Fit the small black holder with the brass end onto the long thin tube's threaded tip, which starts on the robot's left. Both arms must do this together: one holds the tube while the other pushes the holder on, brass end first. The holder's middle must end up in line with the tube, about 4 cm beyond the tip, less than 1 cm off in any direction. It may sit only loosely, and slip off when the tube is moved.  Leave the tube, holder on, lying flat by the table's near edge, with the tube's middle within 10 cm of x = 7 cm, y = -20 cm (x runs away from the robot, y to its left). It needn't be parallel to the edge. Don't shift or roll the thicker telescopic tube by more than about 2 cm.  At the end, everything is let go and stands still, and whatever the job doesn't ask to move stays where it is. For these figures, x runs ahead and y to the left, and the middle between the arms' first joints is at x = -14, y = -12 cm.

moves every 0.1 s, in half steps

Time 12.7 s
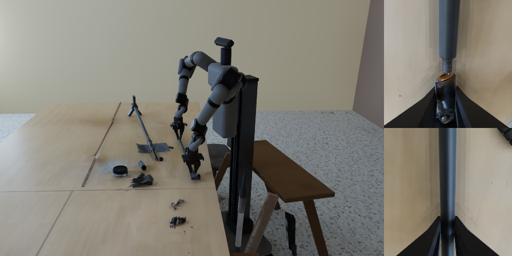C520 R479704757503598480402500482015e492595825 L499705642501600500598499522020e542580630

L503502497
hold
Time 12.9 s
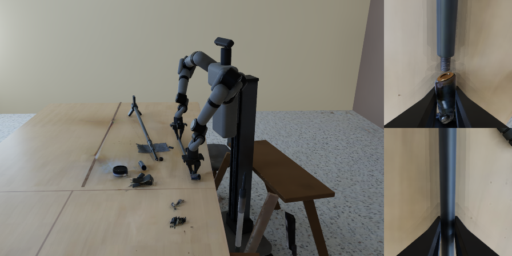C520 R478704757503598481402500482015e492595825 L500705642501600500598499522020e542580630

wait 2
R500496500 L501500503
R500494500 L500500506
R500494500 L498500506
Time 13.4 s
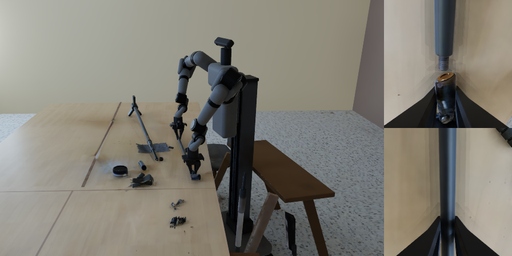C520 R478703757503598480402499482015e492595825 L500705641501600500598499522020e542580630

R503496499
R504496499 L496498501
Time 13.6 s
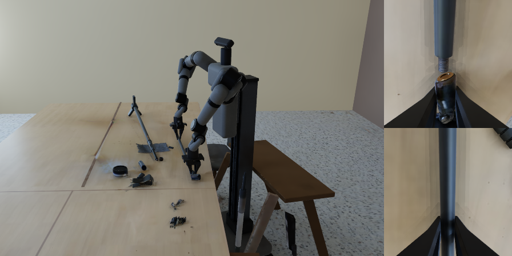C520 R478703757503598480402499482015e492595825 L500705641501600499597499522020e542580630

R503498499 L497498503
R503498499 L497498503
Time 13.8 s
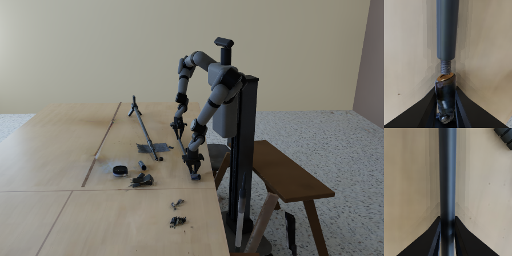C520 R478703757503598480402500482015e492595825 L499705641501600499597499522020e542580630

hold
hold
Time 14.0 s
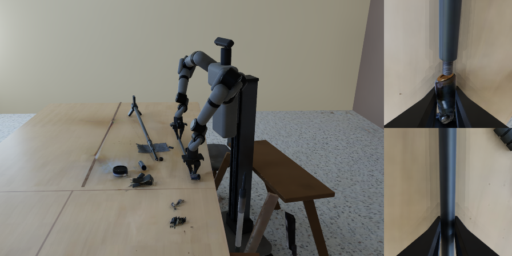C520 R478703757503598480402500482015e492595825 L499705641501600499598500522020e542580630

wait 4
L499500508499498502490
L498500516
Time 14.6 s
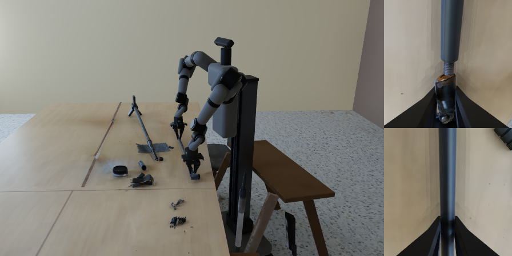C520 R478703757503598480402500482015e492595825 L499705642500600498597501523020e542580630

L499502521
L499502519
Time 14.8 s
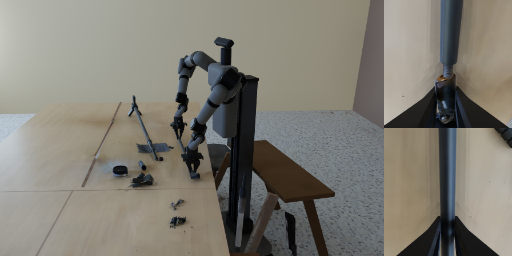C520 R478703758503598481402500482015e492594825 L499705643500600497597501523020e542581630

L501502515
L501502515e485496505
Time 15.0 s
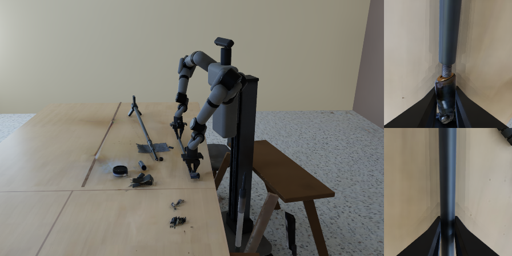C520 R478703758503598481402500482015e492594825 L498705644500600497597501524020e541581631

L499502519e481494506
R501500496 L499500519
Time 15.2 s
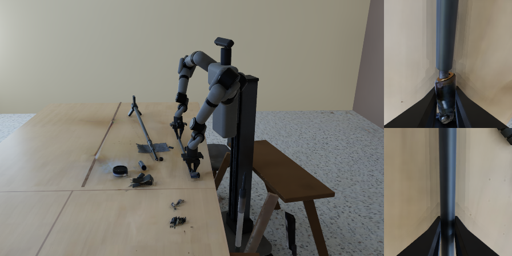C520 R478703758503598481402499483015e492594825 L499705645500600498597500524020e540580631

R499500496 L497500514
R501500496 L495500519
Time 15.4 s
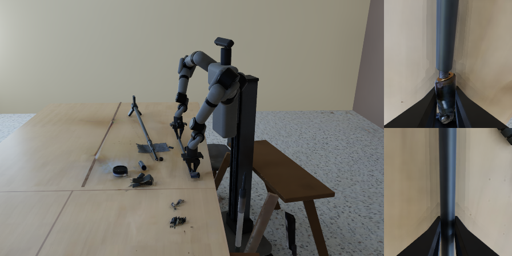C520 R478703758503598481402499483015e492594825 L498705646500600497597500524020e539580631

R501500496 L495500519
R501500496 L498500516e488496504
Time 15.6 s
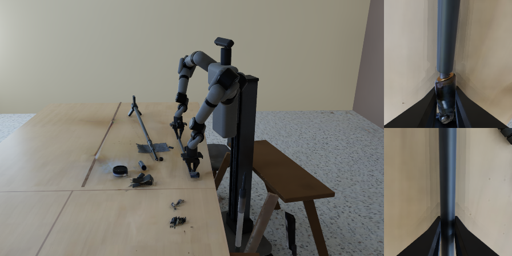C520 R478703758503598481402499483015e492594825 L498705646500600497597501524020e539580631

R501500496 L498500516e490494505
R501500496 L498500516
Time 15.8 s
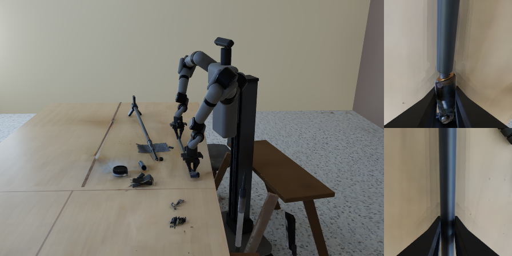C520 R478703758503598481402499483015e492594825 L498705646500600496597501524020e538580632

R501500496 L499500515
R502500494 L499500515
R502498494 L500500513
R502498494 L500500513
R502498494 L500500513
R500500494 L498500510504506499490
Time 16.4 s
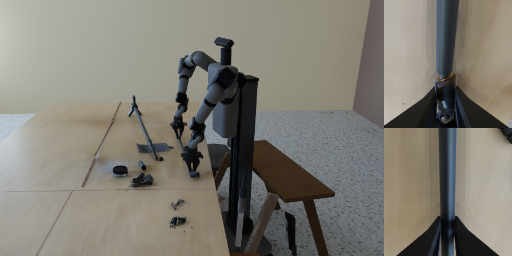C520 R478703758503598481402499483015e492594825 L498705646500600497597501524020e538580632

R502502494 L500502506504510499490
R502502494 L499502504504510499490
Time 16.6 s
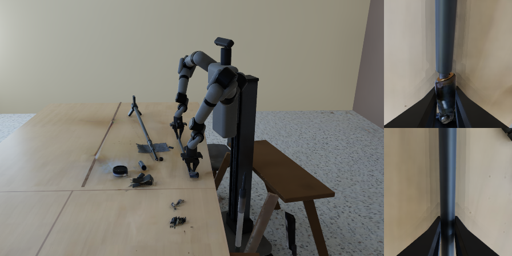C520 R478703759502598482401499483015e492594825 L498705647499600498598501521020e537580632

R503502491 L502502501504510499490
R503506491 L503504497503512499490
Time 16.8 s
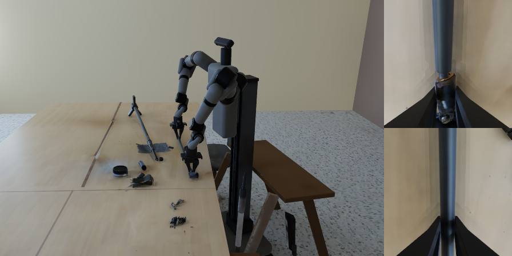C520 R478703759502598482401499483015e492594825 L497705646499600499598501518020e537579632

R503506491 L501504496503512499490e479490510
R503508491e491498490 L504506495501510498490e479490510
